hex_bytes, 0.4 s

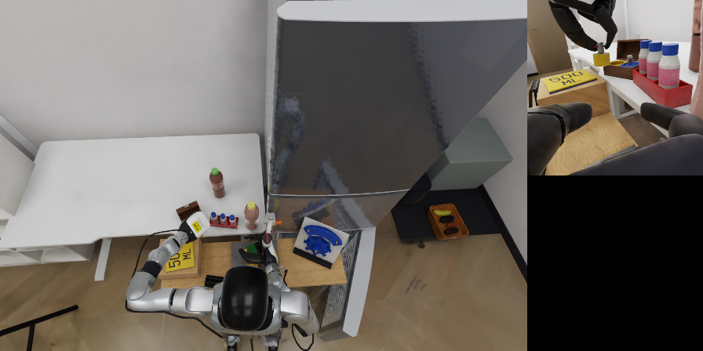R -57 1231 410, -94 9 34, 35 11 93, 49, tips -18 91 192, -20 154 199, -18 100 111, -38 101 108, -57 105 101. L -263 1193 461, -14 96 24, 72 -7 69, 15, tips 10 104 188, 11 135 192, 12 102 112, 31 108 109, 50 113 101. Camera 1278, 2 85 53, 100 -2 0

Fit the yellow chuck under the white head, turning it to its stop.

8018068317F68007F76FC8008008008008008008008008008008008008008008005E79047A68137B473EFFF800800800800800800800800800800800800800800800
